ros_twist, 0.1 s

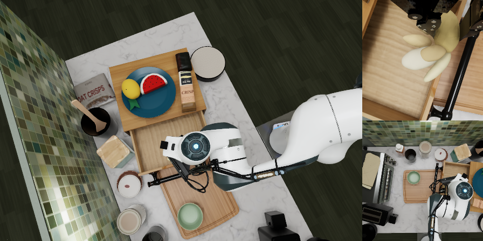R 492 -117 200, -3 0 -100, -18 98 0, 39. Camera 551 -66 1127, -9 -21 -97, -92 39 1

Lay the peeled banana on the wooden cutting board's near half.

twist: {linear: {x: -0.035, y: 0.144, z: -0.008}, angular: {x: 0.01, y: 0.03, z: 0.06}}
gripper: {position: 0.000}
